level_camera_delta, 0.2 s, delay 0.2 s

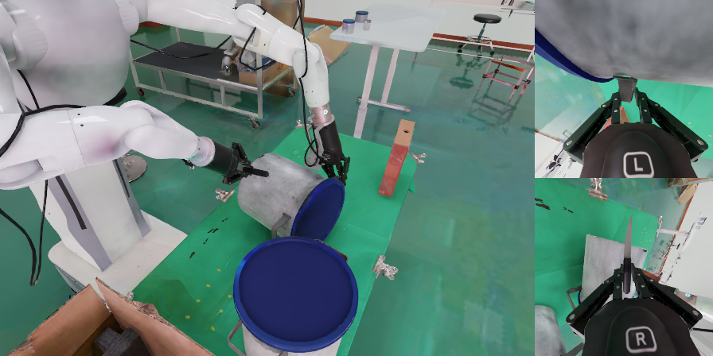R -59 586 750, 40 70 59, 25 -71 66, 17. L 239 694 817, 32 94 -12, -69 31 65, 29. Camera 841, 0 64 77, 100 0 0

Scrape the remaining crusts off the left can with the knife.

R553452554491471447483 L500500500500500500471
